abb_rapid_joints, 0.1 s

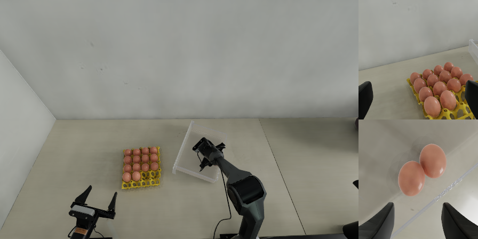R joints 21 108 -73 -29 57 -1, 381 -253 101, 23 -37 -90, 55 -71 43, 48. L joints -9 1 0 -21 10 28, 182 254 215, 97 -21 -12, -22 -97 -13, 98. Camera -49 -26 968, 63 -4 -78, -3 -100 3
T_ROB_R: MoveAbsJ [21.2,107.8,-72.7,-29.4,56.6,-0.7], vmax, fine, tool0;
T_ROB_R: g_MoveTo 48.5;
T_ROB_L: MoveAbsJ [-9.1,1.1,0.4,-20.9,10.3,28.1], vmax, fine, tool0;
T_ROB_L: g_MoveTo 98.5;

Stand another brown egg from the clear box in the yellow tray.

T_ROB_R: MoveAbsJ [18.1,106.8,-71.3,-24.7,52.2,-8.8], vmax, fine, tool0;
T_ROB_R: g_MoveTo 47.5;
T_ROB_L: g_MoveTo 98.8;
